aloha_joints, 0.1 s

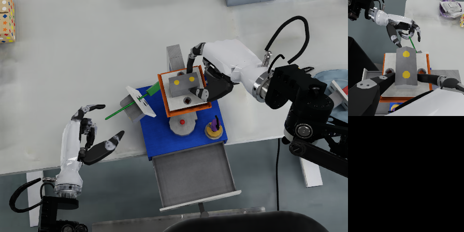R joints 82 -37 11 103 -50 -2 -36, 415 -11 320, -13 73 -67, 98 18 0, 27, tips -15 121 192, -16 175 201, -26 128 150, -48 134 144, -69 139 137. L joints 9 10 -62 -90 88 24 -2, 401 156 149, 54 -83 10, 84 55 0, 65, tips 57 113 194, 59 198 201, 60 135 146, 80 139 136, 101 145 128. Camera 95 35 1181, 29 -1 -96, -5 -100 0
[0.149, 0.171, -1.081, -1.576, 1.535, 0.419, -0.043, 0.67, 0.057, 0.113, 0.194, 0.059, 0.198, 0.201, 0.060, 0.135, 0.146, 0.080, 0.139, 0.136, 0.101, 0.145, 0.128, 1.426, -0.642, 0.187, 1.800, -0.866, -0.039, -0.625, 0.28, -0.015, 0.121, 0.192, -0.016, 0.175, 0.201, -0.026, 0.128, 0.150, -0.048, 0.134, 0.144, -0.069, 0.139, 0.137]

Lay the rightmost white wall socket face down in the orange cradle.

[0.149, 0.171, -1.081, -1.576, 1.535, 0.419, -0.043, 0.71, 0.057, 0.114, 0.194, 0.059, 0.198, 0.201, 0.060, 0.136, 0.146, 0.080, 0.139, 0.136, 0.101, 0.145, 0.128, 1.426, -0.639, 0.181, 1.795, -0.866, -0.042, -0.619, 0.11, -0.015, 0.120, 0.192, -0.016, 0.175, 0.201, -0.026, 0.128, 0.150, -0.048, 0.134, 0.144, -0.069, 0.139, 0.137]
